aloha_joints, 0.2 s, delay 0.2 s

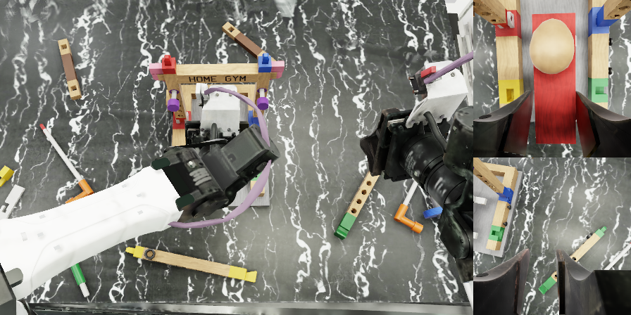R joints 8 60 55 -30 -10 0, 310 -237 232, 78 27 -56, 26 -96 -10, 30. L joints -54 107 80 -34 -36 -49, 315 4 114, 71 4 -71, 6 -100 1, 44. Camera 61 -27 803, 34 0 -94, 4 -100 2
[-0.941, 1.859, 1.389, -0.598, -0.634, -0.847, 0.49, 0.132, 1.052, 0.959, -0.519, -0.170, 0.001, 0.33]

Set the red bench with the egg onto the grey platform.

[-0.938, 1.876, 1.330, -0.527, -0.627, -0.843, 0.34, 0.132, 1.052, 0.959, -0.519, -0.170, 0.001, 0.32]
